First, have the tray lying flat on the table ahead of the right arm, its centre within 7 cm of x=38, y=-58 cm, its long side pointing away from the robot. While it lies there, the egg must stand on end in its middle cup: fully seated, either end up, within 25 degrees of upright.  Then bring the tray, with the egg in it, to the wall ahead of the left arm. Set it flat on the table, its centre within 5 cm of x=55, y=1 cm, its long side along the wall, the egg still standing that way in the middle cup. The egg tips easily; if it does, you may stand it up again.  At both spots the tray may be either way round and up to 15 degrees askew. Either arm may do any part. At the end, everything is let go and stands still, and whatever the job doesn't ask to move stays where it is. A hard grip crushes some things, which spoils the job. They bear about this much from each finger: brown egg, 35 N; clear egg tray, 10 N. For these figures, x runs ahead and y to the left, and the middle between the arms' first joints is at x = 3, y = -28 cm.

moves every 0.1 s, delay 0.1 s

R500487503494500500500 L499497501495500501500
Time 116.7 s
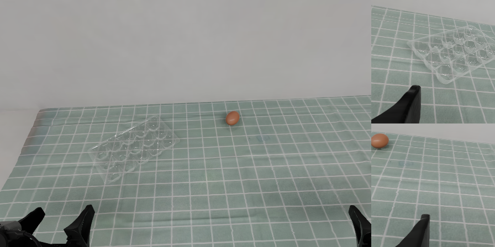C547 R584607295501535594599488503100 L440602297511534593598482495100

R500473507489501501500 L498493502491499503500
R499457522482502503500 L498486506484499506500
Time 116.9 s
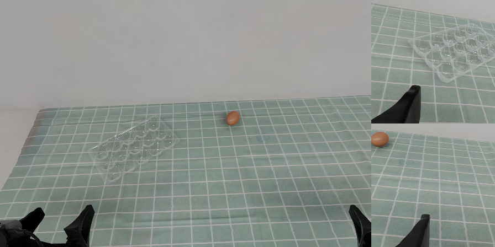C547 R584606295501538592599488504100 L439602297510537592598483496100

R498449535477503504500 L499482510480500509500
R495455552476506506500 L501482518477502512500
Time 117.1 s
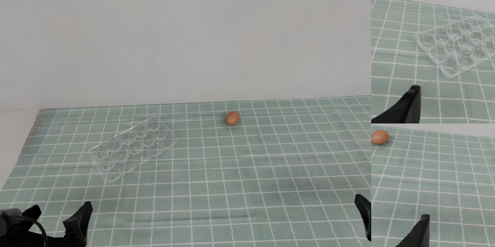C547 R584597298501548588599489504100 L439600298508546588599486498100

R492464563476508508500 L502483524476504515500
R489480570478512506500 L505487531477506517500
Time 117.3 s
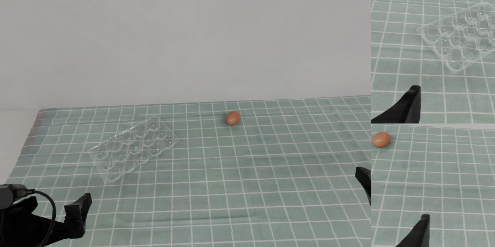C547 R583589307501560580600495503100 L439597301506558581600493499100

R486490573480513505500 L507490535477508519500
R480502573484515504500 L510496538479510521500
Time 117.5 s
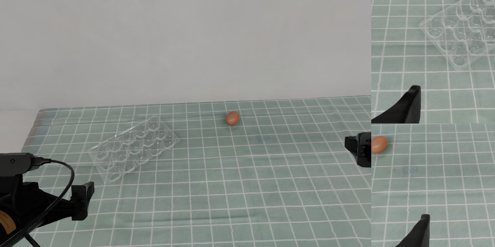C547 R580585318503569572600499497100 L440595306502569572600501496100

R476510572487516502500 L512500539480512522500
R470520569490517501500 L514506540481514522500
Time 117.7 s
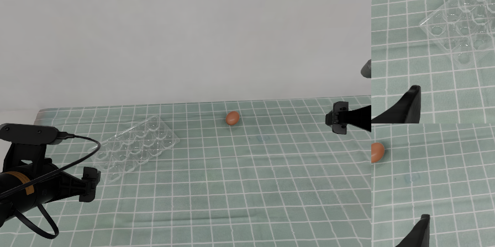C547 R576585331507577564599500489100 L442595313497578563599512490100

R468523566493518500500 L515509541482515522500
R463529560497518499500 L517514540482516522500
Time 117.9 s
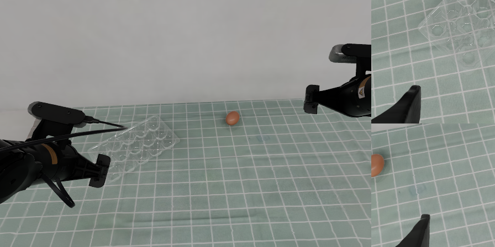C547 R571588343512580559598500480100 L444596319492584554596522480100

R460533556499519499500 L519518538483517522500
R455536550503519499482 L520521535484517522462
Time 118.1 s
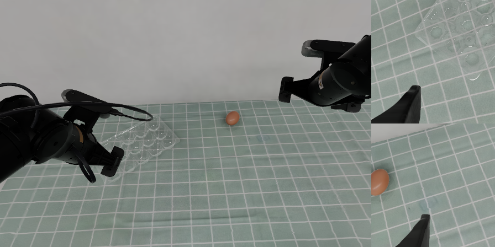C547 R564593353517581555596499471100 L447600326486588545590530469100

R453538545506519499482 L521524534484518522462
R449541538509518499474 L520528530484518522460
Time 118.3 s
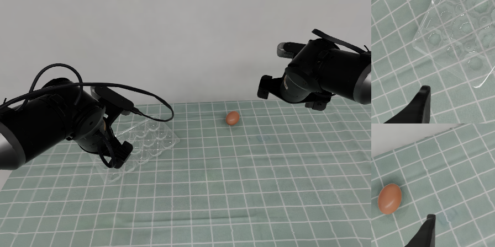C547 R555600362523581554592500461087 L451604332479590539582537457076

R448542533511517499481 L520530527484518522460
R448543525514516500491 L517530520487517519469
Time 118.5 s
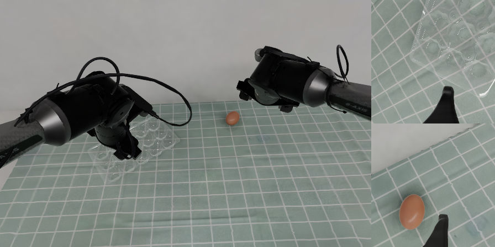C547 R545607368528578556588502453069 L455610337473590533573542446046

R449542520516515501500 L514529515490516517487
R460536513514511502500 L507523506492512513500
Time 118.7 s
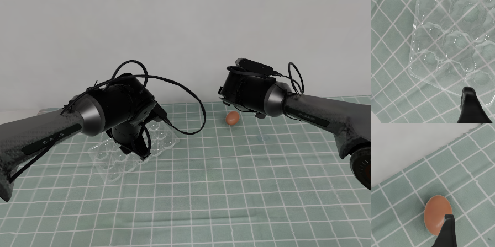C547 R536615372532574559584506447065 L457615340466590529563544436025

R471530508512508502500 L502517501494509510500
R486517504507505500500 L499509499496505506500
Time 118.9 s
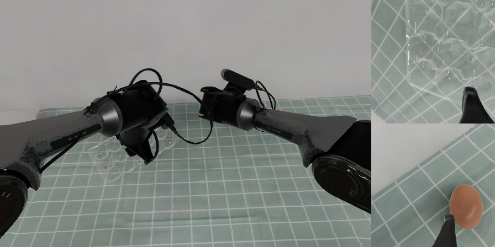C547 R528622374534570563581512443065 L458620341462589527555545430024

R498506504504503499500 L499503499498502503500
R503500503502502498500
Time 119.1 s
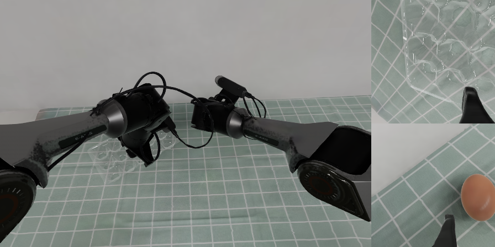C547 R525625374535568564580515441065 L458621341461588527553545428024

R504498502
R504499502
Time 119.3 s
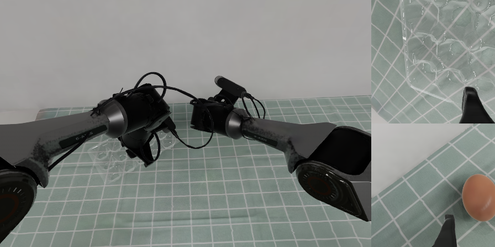C547 R525625374535568565580515441065 L458621341461588527552545428024

R504500501
R503500501
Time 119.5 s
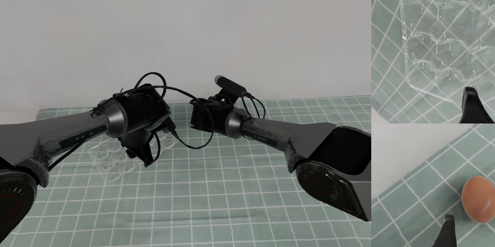C547 R525625375536567565579515441065 L458621341461588526552545428024

R502500501
hold
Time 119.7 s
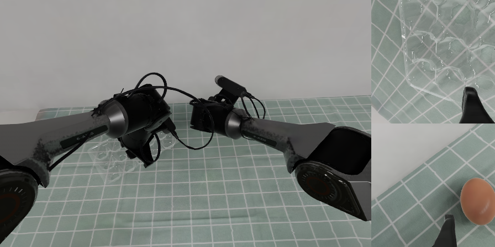C547 R526625375537567565579514441065 L458621340460588526552545427024

hold
hold
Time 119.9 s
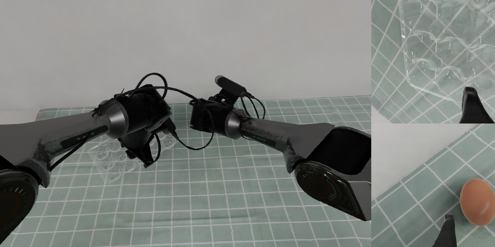C547 R526625375537566565579514441065 L458621340460588526552545427024

R503507504499499498500
R505513508497498497500
R508520513496497496500
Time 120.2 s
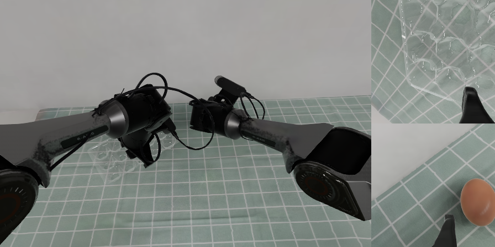C547 R526626375537566565579513441065 L458621340460588526551545427024

R510523515496497495500
R508520514497497497500
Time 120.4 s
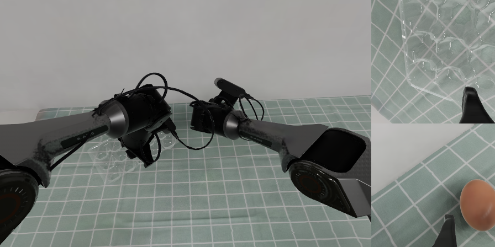C547 R527629377539567564580510441065 L458621340460588526551545427024

R505517512498497498500
R503513512
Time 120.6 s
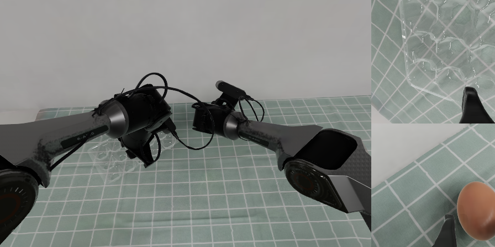C547 R529633379540567562580506441065 L458621340460588526551545427024

R502511512
R501510510
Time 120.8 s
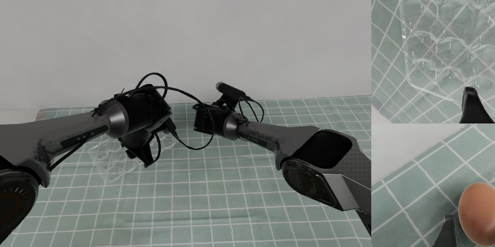C547 R530635380541567562581506441065 L458621340460588526551545427024

R500507508
R500506508
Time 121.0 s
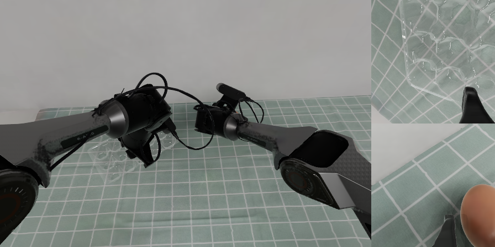C547 R531637381541567562581505441065 L458621340460588526551545427024

R500506508
R501507508
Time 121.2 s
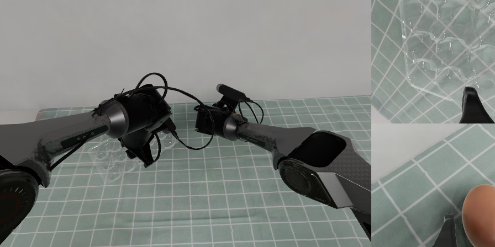C547 R531638382541567562581505441065 L458621340460588526551545427024

R501505507
R500503506
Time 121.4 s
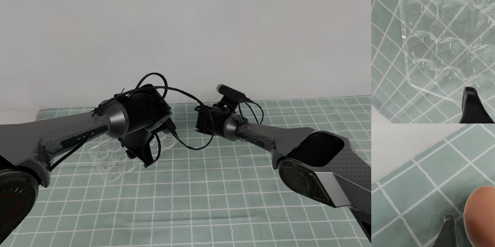C547 R531639382541567562581505441065 L458621340460588526551545427024

R499501505
R499500504
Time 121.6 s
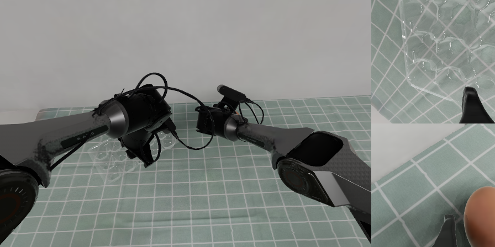C547 R531640383541567562581505441065 L458621340460588526551545427024

R499501504
R499501504
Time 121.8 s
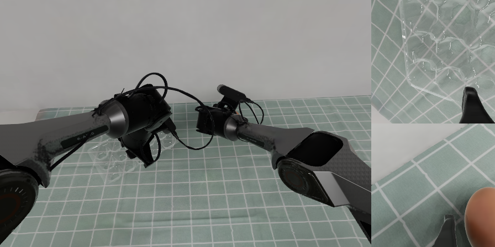C547 R531640383540567562581506442065 L458621340460588526551545427024

R499501503
R500501502499499500473
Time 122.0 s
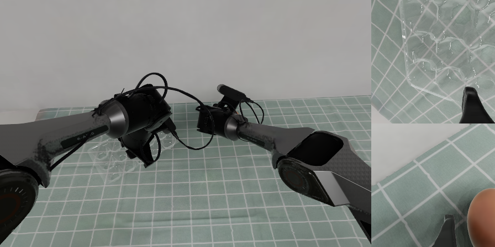C547 R531640383539567563581506442065 L458621340460588526551545427024

R499500501500499500473
R500500500500500500486
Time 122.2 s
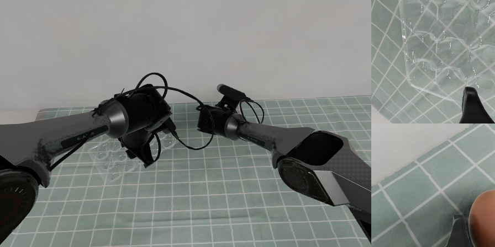C547 R531640384539567563582506443047 L458621340460588526551545427024

hold
hold
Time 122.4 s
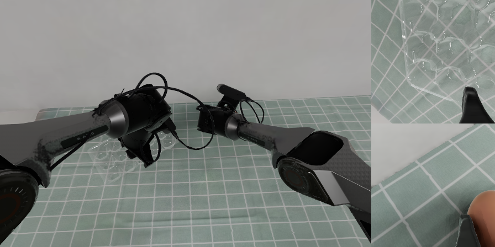C547 R531640384539567563582506443042 L458621340460588526551545427024

hold
R500501500500500500506
hold
R499494499500500501500
R499488498501500502500
R497479495502500504500
R495470492503500505500
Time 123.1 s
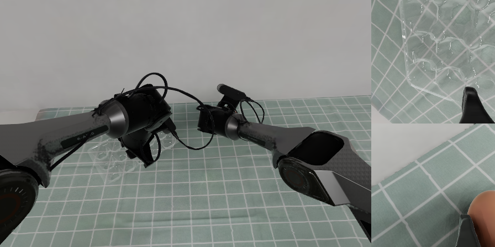C547 R531639384539567563582506443042 L458621340460588526551545427024

R492465488504500506500
R490465485505500506500
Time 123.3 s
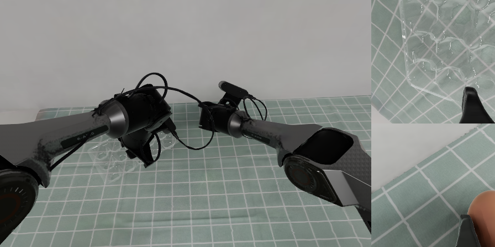C547 R532635383538567564582508443042 L458621340460588526551545427024

R490476488503500505500
R492486493502500503500
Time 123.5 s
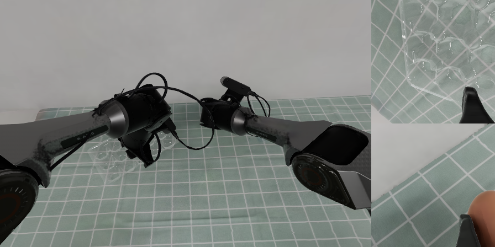C547 R531630381536567565581512443042 L458621340460588526551545427024

R495492497
R497495497
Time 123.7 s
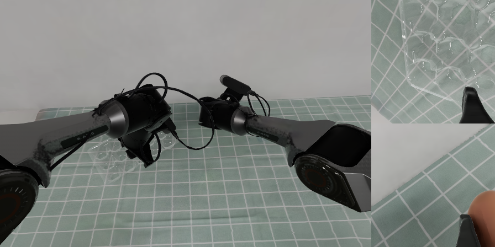C547 R530629380535567566581513443042 L458621340460588526551545427024

R497495498
R498495498
R498495498
R498496498
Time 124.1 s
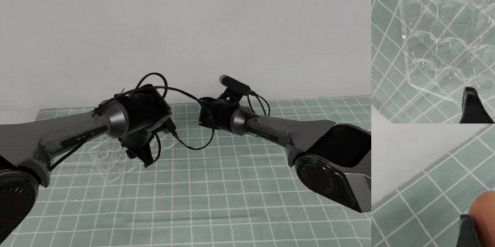C547 R529628380535567566581514443042 L458621340460588526551545427024

R499498499
hold
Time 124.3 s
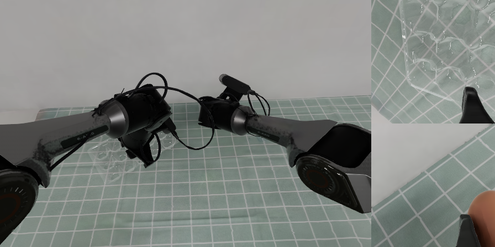C547 R529627380535567566581514443042 L458621340460588526551545427024

hold
hold
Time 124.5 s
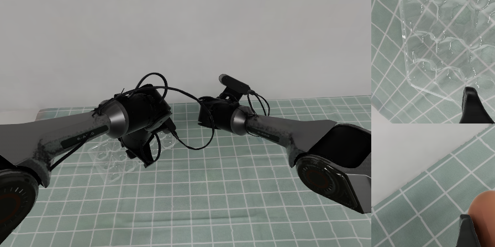C547 R529627380534567566581514443042 L458621340460588526551545427024

R507494495496502502500 L506503500
R512488489493503503500 L512506500
R523485479486505508500 L519510499
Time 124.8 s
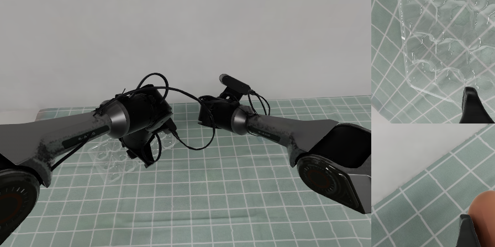C547 R528627378534568565581515443042 L459622340460588526551545427024

R535485472480508511500 L523512499501500499500
R545489465476510515500 L525513499
